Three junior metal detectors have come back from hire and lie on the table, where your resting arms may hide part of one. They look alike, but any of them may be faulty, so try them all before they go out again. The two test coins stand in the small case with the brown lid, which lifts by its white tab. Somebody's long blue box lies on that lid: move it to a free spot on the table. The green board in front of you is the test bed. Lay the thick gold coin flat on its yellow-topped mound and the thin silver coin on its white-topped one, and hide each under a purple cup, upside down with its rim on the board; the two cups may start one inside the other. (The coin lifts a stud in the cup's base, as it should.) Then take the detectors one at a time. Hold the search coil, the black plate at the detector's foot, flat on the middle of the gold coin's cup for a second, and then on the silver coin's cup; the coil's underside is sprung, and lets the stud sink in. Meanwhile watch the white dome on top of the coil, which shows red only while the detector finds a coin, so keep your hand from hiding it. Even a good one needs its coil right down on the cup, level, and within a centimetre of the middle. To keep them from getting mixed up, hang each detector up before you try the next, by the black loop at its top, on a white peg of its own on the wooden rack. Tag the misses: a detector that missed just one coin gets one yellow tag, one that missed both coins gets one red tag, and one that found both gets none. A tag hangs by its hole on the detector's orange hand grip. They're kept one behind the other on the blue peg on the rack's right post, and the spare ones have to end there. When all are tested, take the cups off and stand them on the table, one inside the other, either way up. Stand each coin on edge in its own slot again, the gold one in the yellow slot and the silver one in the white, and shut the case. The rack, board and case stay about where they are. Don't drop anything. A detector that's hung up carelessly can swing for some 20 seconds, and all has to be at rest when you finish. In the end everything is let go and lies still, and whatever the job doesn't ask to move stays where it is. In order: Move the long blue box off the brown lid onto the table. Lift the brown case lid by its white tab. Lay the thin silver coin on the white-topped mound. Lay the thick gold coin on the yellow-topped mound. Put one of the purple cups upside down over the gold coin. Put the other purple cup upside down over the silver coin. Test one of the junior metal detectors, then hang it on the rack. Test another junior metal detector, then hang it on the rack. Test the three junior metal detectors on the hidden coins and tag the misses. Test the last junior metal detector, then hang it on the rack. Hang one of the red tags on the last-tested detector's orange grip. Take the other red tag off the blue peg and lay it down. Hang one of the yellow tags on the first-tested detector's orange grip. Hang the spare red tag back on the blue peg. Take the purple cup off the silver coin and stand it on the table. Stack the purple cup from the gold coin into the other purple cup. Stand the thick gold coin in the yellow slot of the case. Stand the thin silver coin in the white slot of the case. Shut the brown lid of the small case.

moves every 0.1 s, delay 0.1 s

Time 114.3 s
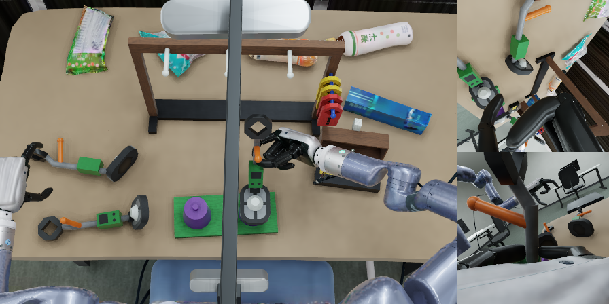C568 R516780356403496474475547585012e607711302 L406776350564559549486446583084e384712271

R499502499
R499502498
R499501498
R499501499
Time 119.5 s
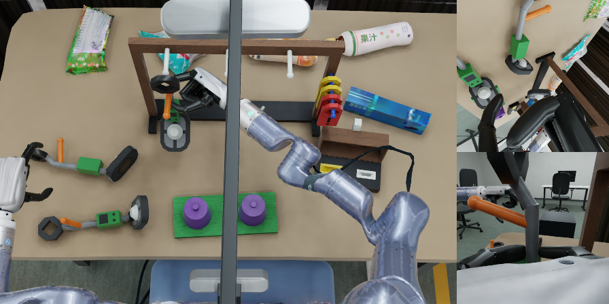C568 R471765384403508478478499598012e574743309 L406776350564559549486446583084e384712271

hold
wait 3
R500500511
R500500521499499500492
R501500517
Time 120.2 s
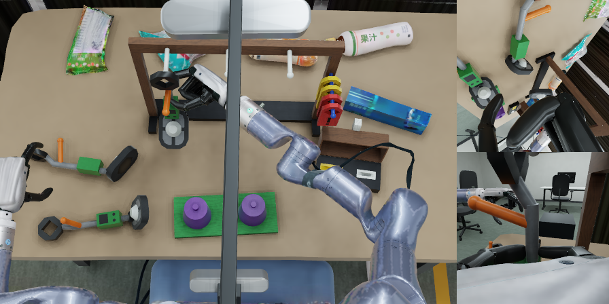C568 R471765387403507478478500597012e573741311 L406776350564559549486446583084e384712271

R500500513
R499502513
R501502515
R501501511
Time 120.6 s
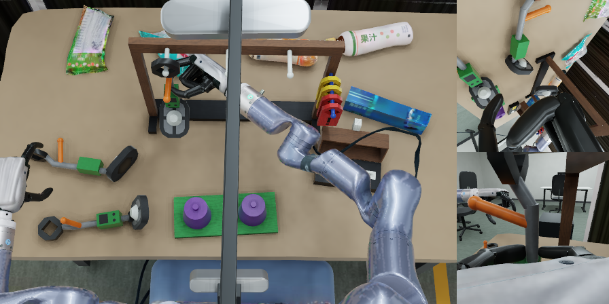C568 R471765393403507477477500597012e570735316 L406776350564559549486446583084e384712271

R501501506
R501504503
R501507502
R500508501
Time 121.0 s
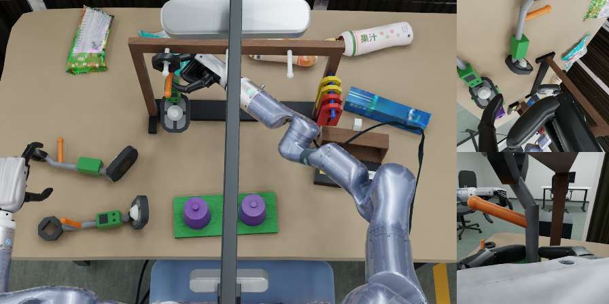C568 R471765396403508477477500597012e568733318 L406776350564559549486446583084e384712271

R499507500
R500507500
R500508500
R500505499
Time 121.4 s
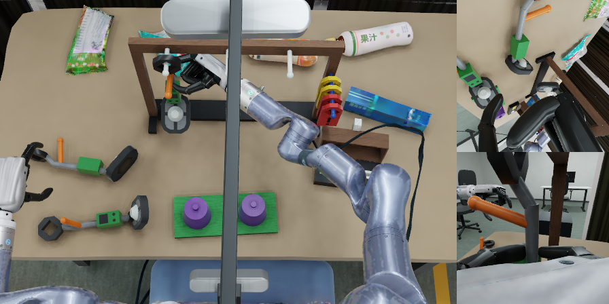C568 R471768396403507477477500597012e567733318 L406776350564559549486446583084e384712271

R500503499
R500503499
R501503500
R501502500
R501502500
R501502500
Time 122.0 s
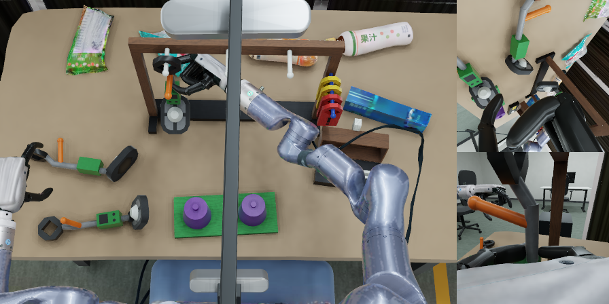C568 R471768396403507477477500597012e566734318 L406776350564559549486446583084e384712271

R501502500
R500502500
R500502500
R500502500
R500502500
R500502499499500500530
R500502499499500500530
R501501500500500499520
R501500501500500500505
hold
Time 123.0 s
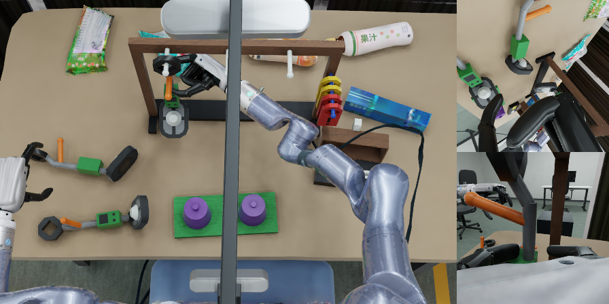C568 R471769396403508477477500597032e566733318 L406776350564559549486446583084e384712271

hold
hold
hold
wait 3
R513493502 L500509505494502502493
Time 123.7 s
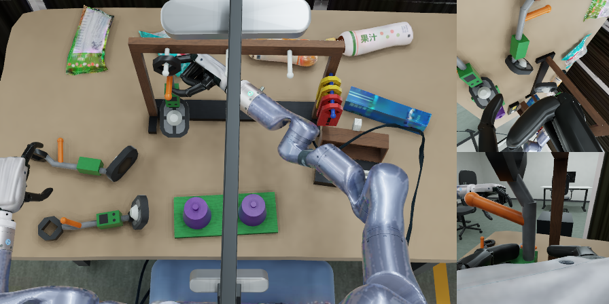C568 R471769396403507477477501597032e567733318 L406776350564559549486446583084e384711271

R527487504501500499500 L499519510487504504493
R524488506 L499514508490503504500
R516494489502496497506 L499513507491503504492
R513497472504492494506 L499517508489504504492
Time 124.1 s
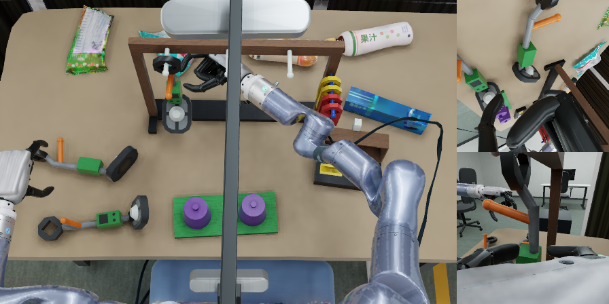C568 R479766396403510476476500597033e574730319 L406781353563568538492457590080e384707276

R515498474505493493500 L499515509490504503500
R514499474504493493506 L498515508490503504493
R513499469505492492506 L498517508489503504492
R514500468505492492505 L498516509489504504500
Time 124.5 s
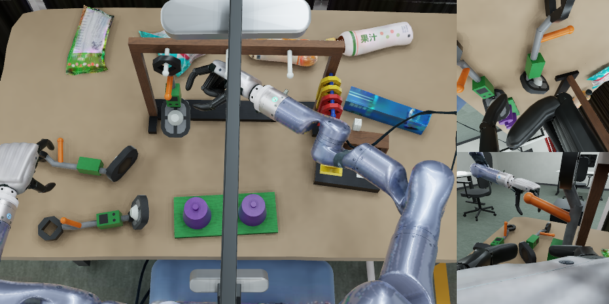C568 R484766384408522466465497594037e584725316 L406788356561575524498470595067e385703282

R514500468505492492507 L498517509489504504493
R514499468505491491506 L498517509489504504493
R513499470505492492500 L498516509490504504500
R514498470505491491506 L497517510489504505492
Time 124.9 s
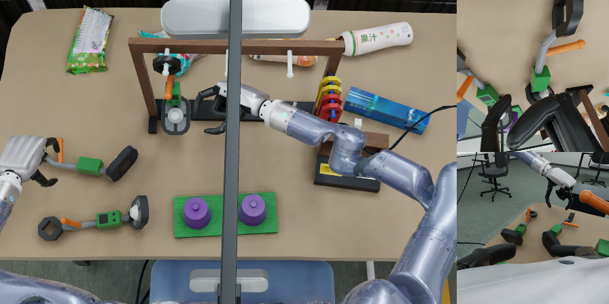C568 R490767371417536457453496588041e593718314 L406795360559581509505485599058e387699289

R516498469504489490506 L497520511487504505492
R512497477504491492505 L498515509490503504500
R512495477504490492506 L499517509489505505493
R515494473503487489506 L499523510485506505492
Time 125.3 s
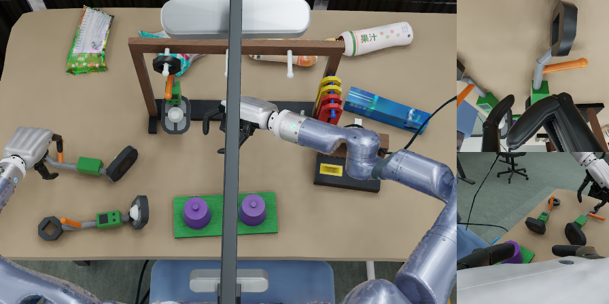C568 R496767360429549450442499581044e598706313 L405801364554584493510501599047e391698297

R517491475503486488505e491444505 L499515508491504504500
R517490478503485488500 L498506502498502503500
R516487484500486488500 L499502498
R517488488501485487500
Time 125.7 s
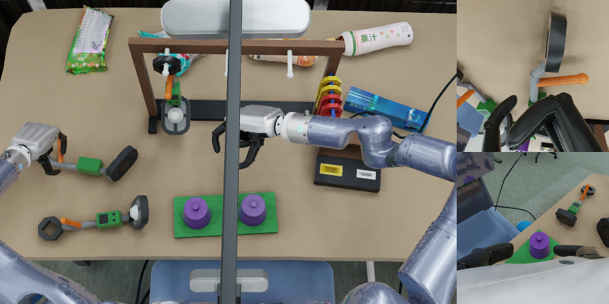C568 R503765350449561439428508569047e594686314 L405806366550585483514512598041e394699303

R517487491501484487505
R517487491500484487505
R517487492500483487505
R517488491500483487500
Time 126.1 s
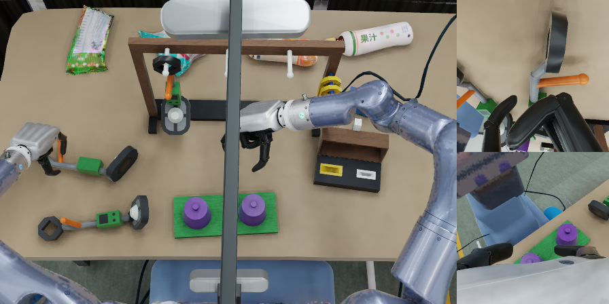C568 R510760347475568431418523552049e583671315 L405806366550585483514512598041e394699303

R516489491500485488500
R513490492500488490500e472484499
R510492494500490492500e473486499
R503493496499495496500
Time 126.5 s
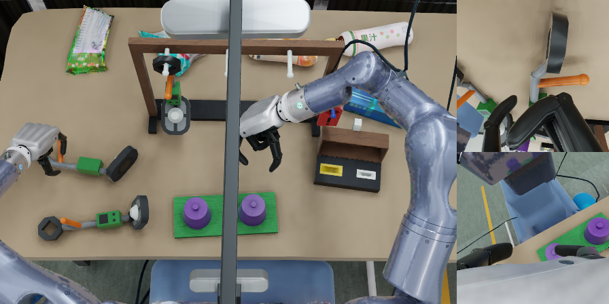C568 R517757345500571429414537536049e573665315 L405806366550585483514512598041e394699303

R503496496499495497505
R504496495499495497505
R504495495499495497500e485495499
R503496495499495497500e483494499
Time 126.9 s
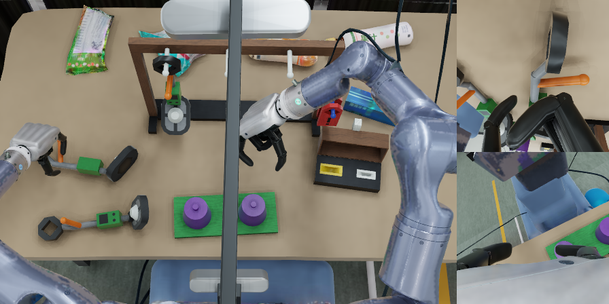C568 R520755344509570430414541530051e568663315 L405806366550585483514512598041e394699303

R502496495499496497500
R503496495499495496500
R502496496499496497500
R500498497
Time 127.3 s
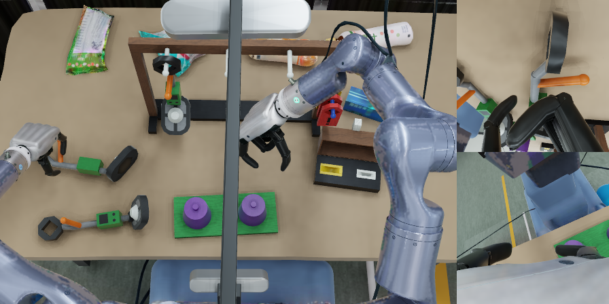C568 R522754343517569430415546525051e563661314 L405806366550585483514512598041e394699303

R499499497e494499499
R498500498e495498499
R497499497
R498499497
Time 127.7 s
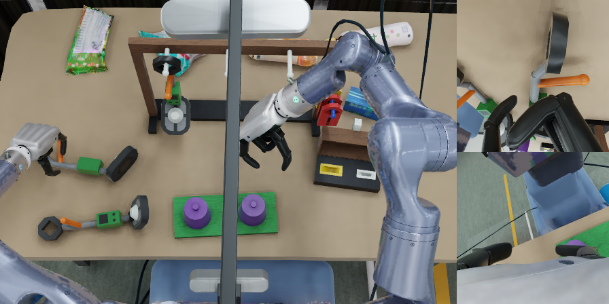C568 R522754343518569430415547524051e562661314 L405806366550585483514512598041e394699303

R499499498
hold
hold
hold
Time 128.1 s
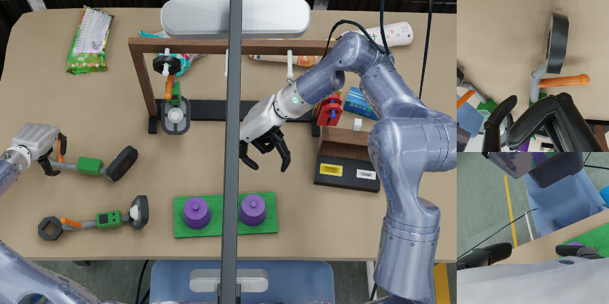C568 R522753342518569430415547524051e562661314 L405806366550585483514512598041e394699303

hold
L502506500
L503511499
L504511499
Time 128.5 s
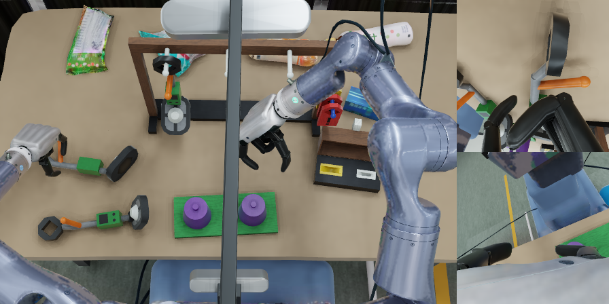C568 R522753342518569430415547524051e562661314 L405808366550585482514512598041e395700303

L502505501
L502503502
L502504502
L503506502
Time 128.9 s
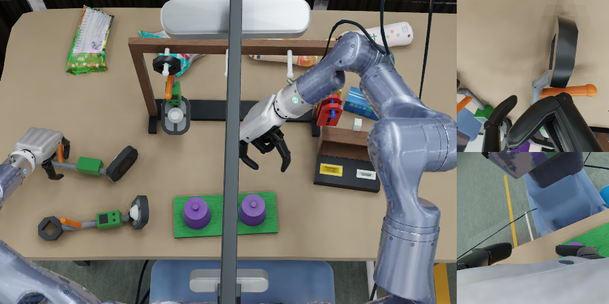C568 R522753342518569430415547524051e562661314 L406811365550585482514513598041e395703303

L503506502
L503506502
L502503501
L502503498499500500462
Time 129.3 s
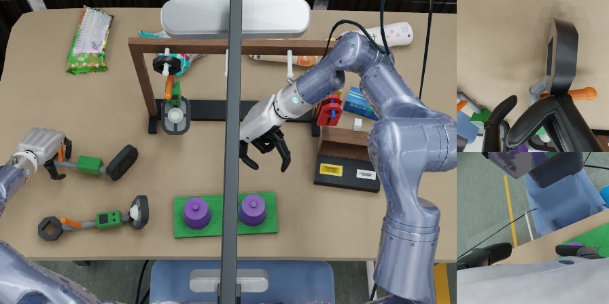C568 R522753342518569430415547524051e562661314 L406813366550585483514511598041e395705303

L502503497499500500462
L502503497499500500491
L502503497499500499492
L502503497499500499492
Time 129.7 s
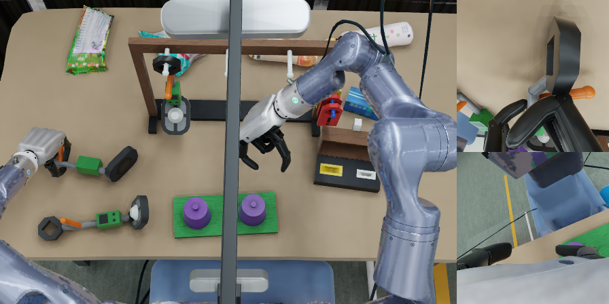C568 R522753342518569430415547524051e562661314 L406813366550585483514511598012e395705303

L502503497499500500492
L502503497
L502503497
L502503497
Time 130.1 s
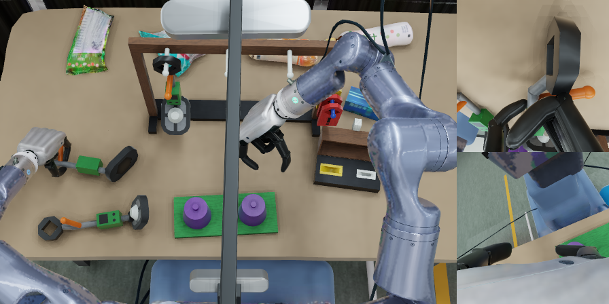C568 R522753342518569430415547524051e561661315 L406813366550585484514511598012e395705303

L502503497
L502503497
L502503497
L502503497
L502503497
R486498506 L502493497
R472496512 L503483496
R465495514 L502474500
R477497508 L500479505
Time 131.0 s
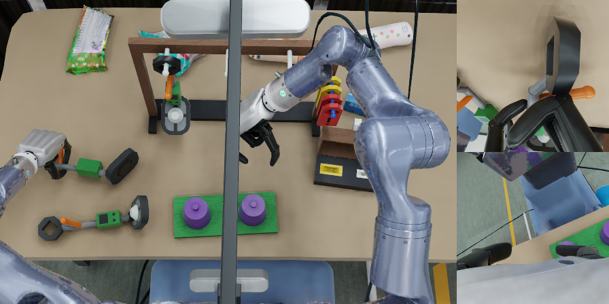C568 R515752346518569430415547524051e557663316 L407809364550585482514513598012e394701302

R477497508 L507482502506502500492
R471496511 L515481497509504501492
R465495513e469521508 L520476496510503499492
R477497508e478516505 L513482500507501499492
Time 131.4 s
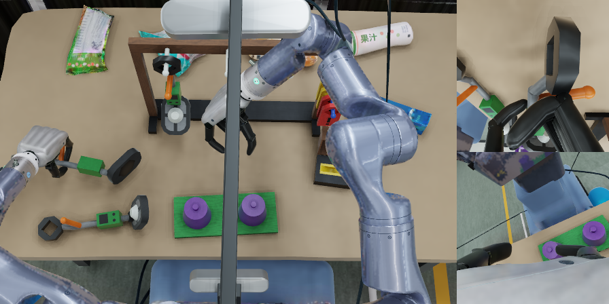C568 R504750350517569430415547524051e550668319 L411803363547587486518506598012e393696300

R492500502 L515481498509503500492
L522476495513505501492
L523476495513504499492
L522476495513504499492
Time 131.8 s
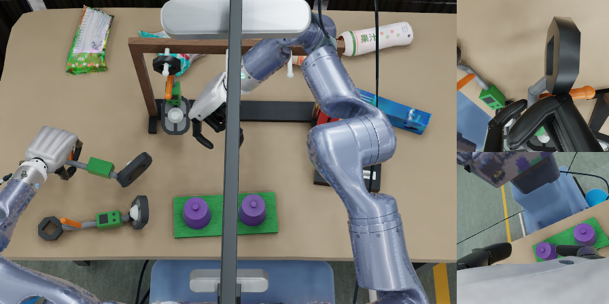C568 R500749352518569430415546524052e545672320 L418795360545589495524493597012e391694296

L524474494514505501492
L523476495512505500492
L523476494512505500492
L525475493514506501492
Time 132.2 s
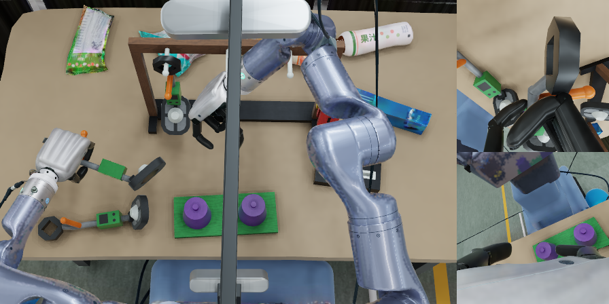C568 R500750351518569430415547524052e545672320 L426787357543590507531478592012e388696291

L525477493512505499492
L523478493512505500492
L525476492514505501492
L524478492512505499492
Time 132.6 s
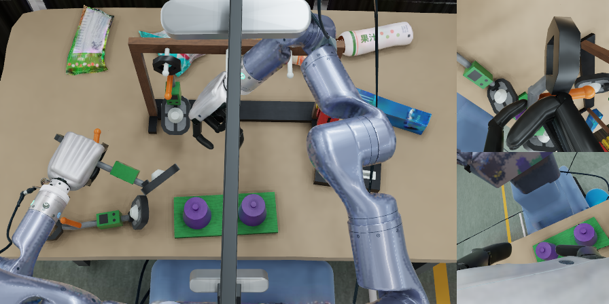C568 R500750351518569430415547524052e545672320 L436778354542589520539463584012e387699288

L523477492512505499492
L524475492514506501492
L524478492512505500492
L523478492512505500492
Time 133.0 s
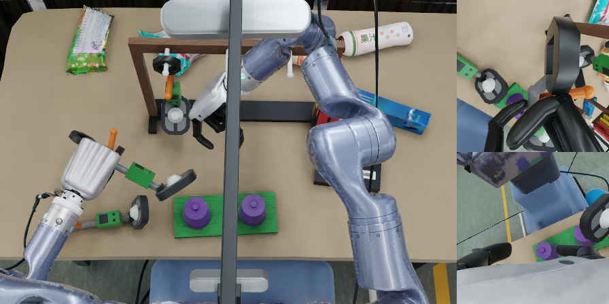C568 R500750351518569430415547524052e545672320 L445770350542585532546450573012e386704285

L525475491513506500492
L523477492512506500492
L522478492512505500492
L524476491513505501492
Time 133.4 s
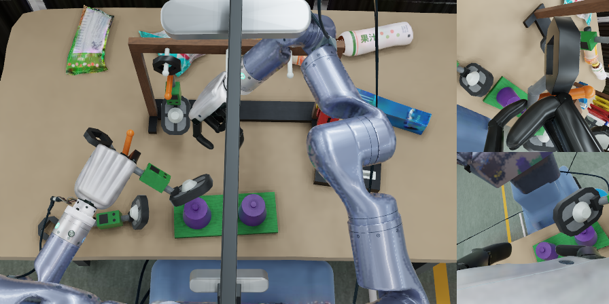C568 R500750351518569430415547524052e545672320 L454762347543580542553440560012e386709284

L522479492511505500492
L523479493513505501492
L526478493516506502492
L520483495511505500492
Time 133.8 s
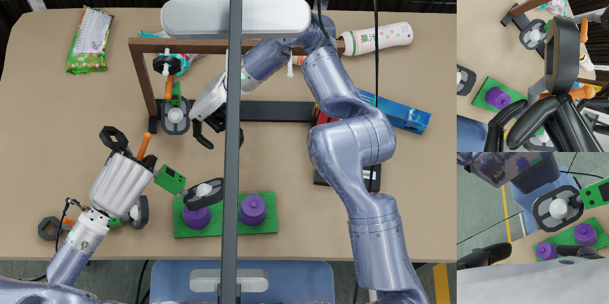C568 R500750351518569430415547524052e545672320 L463754343544573553559432544012e387714284

L518484497512504502492
L523482497516504504492
L529482496518505504492
L527486497518504505492
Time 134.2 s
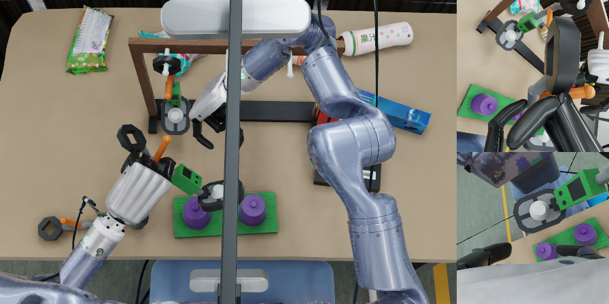C568 R500750351518569430415547524052e545672320 L472748342544564563565429527012e390720286

L525490499518503506492
L524492501518503507492
L523496503517502508492
L522498504518501508492
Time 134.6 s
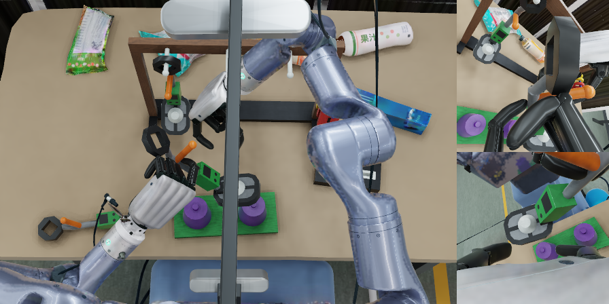C568 R500750351518569430415547524052e545672320 L481745342540551576573432507012e394728289

L513498502511501504492
L511498502509501504492
L512498503511501505492
L514498503511501505492
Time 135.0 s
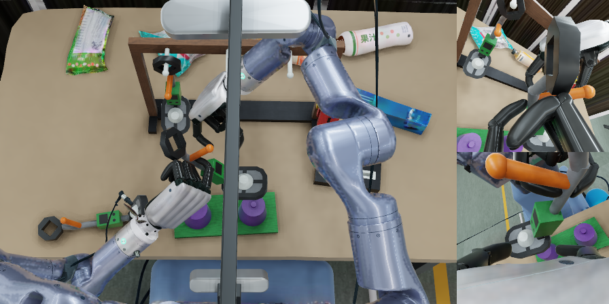C568 R500750351518569430415547524052e545672320 L487746343537541584579439495012e398732292

L508497502507500502492
L506498501506500501492
L506498501507500502492
L507497502507501502492
